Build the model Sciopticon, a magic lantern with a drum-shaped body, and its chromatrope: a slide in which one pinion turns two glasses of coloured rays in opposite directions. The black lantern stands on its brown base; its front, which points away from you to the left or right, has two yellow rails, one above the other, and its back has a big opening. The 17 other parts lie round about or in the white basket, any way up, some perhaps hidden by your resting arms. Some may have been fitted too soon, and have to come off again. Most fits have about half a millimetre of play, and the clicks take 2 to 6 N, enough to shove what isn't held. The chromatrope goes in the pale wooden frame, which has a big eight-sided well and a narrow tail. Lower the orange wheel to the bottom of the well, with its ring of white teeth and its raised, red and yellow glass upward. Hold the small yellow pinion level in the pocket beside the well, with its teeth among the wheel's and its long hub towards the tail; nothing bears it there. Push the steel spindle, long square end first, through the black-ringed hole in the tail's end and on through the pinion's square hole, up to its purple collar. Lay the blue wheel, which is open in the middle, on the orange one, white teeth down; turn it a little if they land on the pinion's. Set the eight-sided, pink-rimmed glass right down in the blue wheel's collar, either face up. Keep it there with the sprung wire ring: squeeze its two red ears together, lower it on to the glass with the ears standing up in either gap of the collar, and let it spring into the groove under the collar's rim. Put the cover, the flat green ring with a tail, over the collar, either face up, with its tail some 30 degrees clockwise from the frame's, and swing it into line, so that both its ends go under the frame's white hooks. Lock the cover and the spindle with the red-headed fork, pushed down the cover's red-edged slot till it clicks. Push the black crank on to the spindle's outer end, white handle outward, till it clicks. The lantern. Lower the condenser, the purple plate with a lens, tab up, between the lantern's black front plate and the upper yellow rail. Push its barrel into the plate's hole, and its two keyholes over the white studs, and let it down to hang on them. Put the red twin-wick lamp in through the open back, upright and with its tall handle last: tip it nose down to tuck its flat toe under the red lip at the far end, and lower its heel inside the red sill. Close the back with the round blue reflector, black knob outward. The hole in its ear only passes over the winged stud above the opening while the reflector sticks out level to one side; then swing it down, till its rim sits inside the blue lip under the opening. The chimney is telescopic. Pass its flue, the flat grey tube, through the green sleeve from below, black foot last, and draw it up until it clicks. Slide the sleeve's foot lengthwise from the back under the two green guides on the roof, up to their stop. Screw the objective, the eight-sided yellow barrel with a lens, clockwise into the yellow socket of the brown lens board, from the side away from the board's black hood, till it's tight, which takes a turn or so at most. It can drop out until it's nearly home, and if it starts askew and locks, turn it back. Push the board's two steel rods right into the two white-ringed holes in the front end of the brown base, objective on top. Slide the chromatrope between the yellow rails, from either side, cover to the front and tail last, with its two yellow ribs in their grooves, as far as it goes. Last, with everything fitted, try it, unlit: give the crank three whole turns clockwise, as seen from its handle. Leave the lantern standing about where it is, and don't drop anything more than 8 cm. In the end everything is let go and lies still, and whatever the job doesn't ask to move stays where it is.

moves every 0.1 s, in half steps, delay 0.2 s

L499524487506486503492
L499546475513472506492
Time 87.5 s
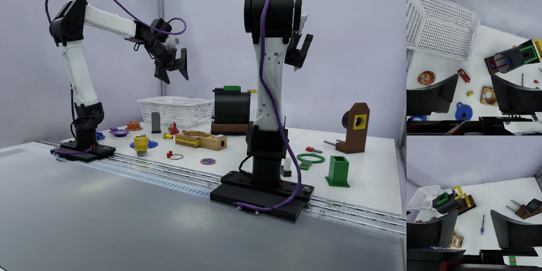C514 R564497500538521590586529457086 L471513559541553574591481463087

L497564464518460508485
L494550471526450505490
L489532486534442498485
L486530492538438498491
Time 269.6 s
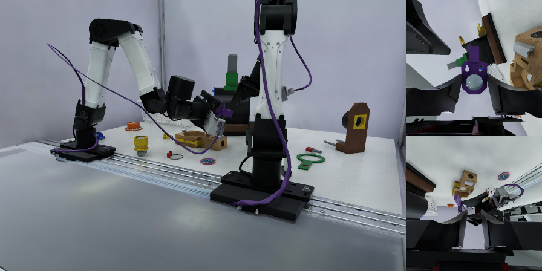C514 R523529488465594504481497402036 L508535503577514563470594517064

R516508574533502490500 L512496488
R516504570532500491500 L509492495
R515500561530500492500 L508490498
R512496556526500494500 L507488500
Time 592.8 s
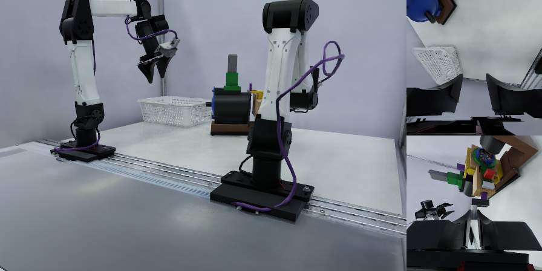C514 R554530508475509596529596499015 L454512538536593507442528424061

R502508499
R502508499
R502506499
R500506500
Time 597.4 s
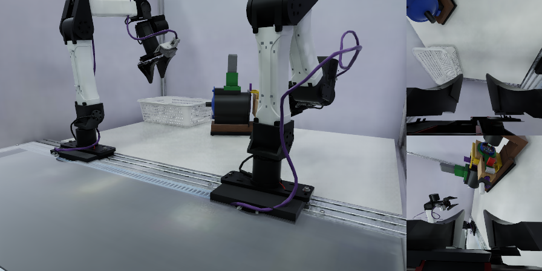C514 R556525488474509596528596499050 L454512538536593507442528424061

hold
hold
hold
hold
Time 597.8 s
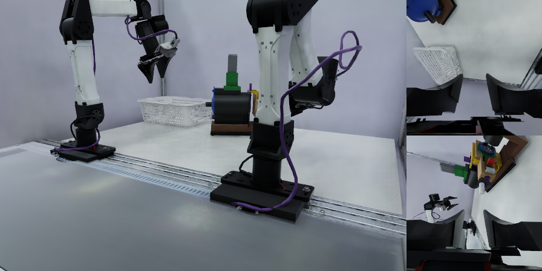C514 R556525488474509596528596499050 L454512538536593507442528424061

done
